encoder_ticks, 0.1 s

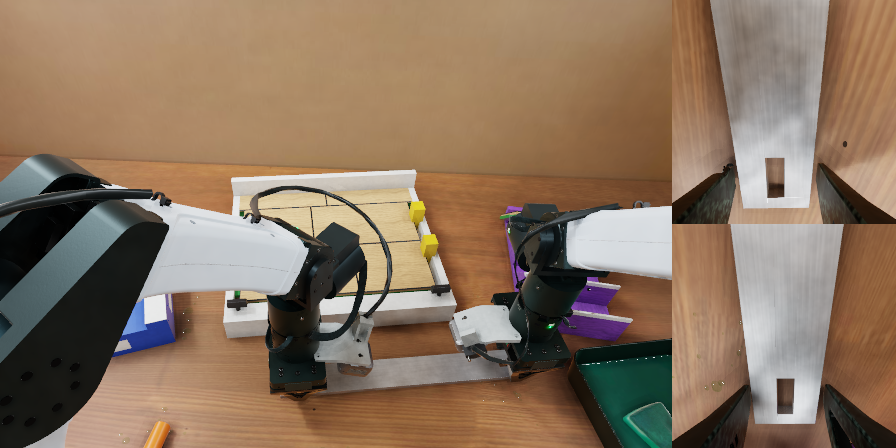R joints 2 108 64 -45 0 -97, 321 -244 15, 1 0 -100, 99 14 1, 50. L joints -36 113 69 -46 0 47, 278 52 15, 0 0 -100, -99 -13 0, 51. Camera -19 8 590, 72 0 -69, 3 -100 3
2065,3281,2771,1537,2048,940,50,1634,3328,2831,1524,2046,2586,51

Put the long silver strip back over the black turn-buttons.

2065,3281,2772,1535,2048,940,33,1634,3328,2831,1524,2046,2586,33
